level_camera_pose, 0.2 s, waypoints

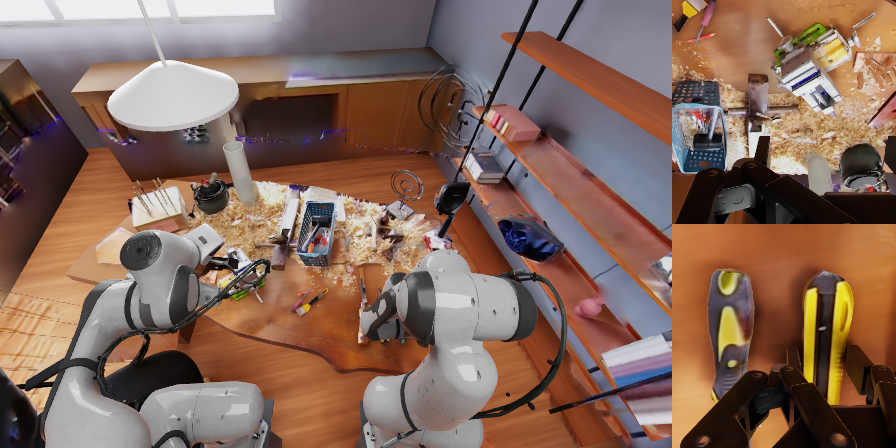R 217 1098 418, 0 100 -2, -100 0 1, 44. L -316 716 440, 0 88 47, -100 0 0, 89. Camera 1114, 2 76 64, 100 -3 0
R554774355500600498400500501044 L421679360500588547400500500089

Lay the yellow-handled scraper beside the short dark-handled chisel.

R554774354500600498400500501043
